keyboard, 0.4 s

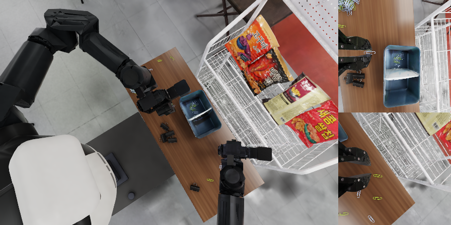R 299 913 -16, 31 95 -1, -8 1 -100, 21. L 13 862 183, 28 95 12, 42 -1 -91, 8. Camera 1002, 0 98 18, 100 0 0

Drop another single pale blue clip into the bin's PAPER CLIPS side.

R> d12 f30 s15 e7 j1 L> d86 f29 w10 i1 e10 l1 x8
